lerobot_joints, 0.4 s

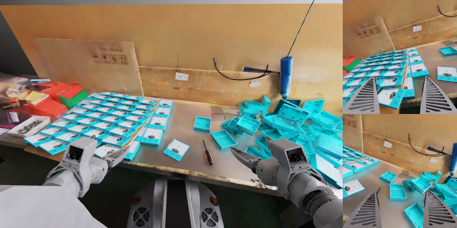R joints -156 6 5 -168 -19 -24 17, 107 -258 195, 93 0 -38, 11 -95 28, 119. L joints 167 45 -23 -165 -27 19 33, 109 246 195, 93 -4 -38, -15 -95 -27, 119. Base. Camera -234 26 578, 81 0 -59, 0 -100 0
{"right_j1.pos": -155.7, "right_j2.pos": 6.3, "right_j3.pos": 5.3, "right_j4.pos": -167.9, "right_j5.pos": -19.3, "right_j6.pos": -24.3, "right_j7.pos": 16.9, "right_grip.pos": 99, "left_j1.pos": 167.5, "left_j2.pos": 45.3, "left_j3.pos": -22.8, "left_j4.pos": -165.3, "left_j5.pos": -26.8, "left_j6.pos": 19.2, "left_j7.pos": 33.1, "left_grip.pos": 99, "forward.pos": 0.0, "left.pos": 0.0, "turn_left.pos": 0.0}

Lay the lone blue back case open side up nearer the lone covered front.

{"right_j1.pos": -155.7, "right_j2.pos": 6.3, "right_j3.pos": 5.3, "right_j4.pos": -167.9, "right_j5.pos": -19.3, "right_j6.pos": -24.3, "right_j7.pos": 16.9, "right_grip.pos": 99, "left_j1.pos": 167.5, "left_j2.pos": 45.3, "left_j3.pos": -22.8, "left_j4.pos": -165.3, "left_j5.pos": -26.8, "left_j6.pos": 19.2, "left_j7.pos": 33.1, "left_grip.pos": 99, "forward.pos": 16.6, "left.pos": -10.1, "turn_left.pos": 1.1}
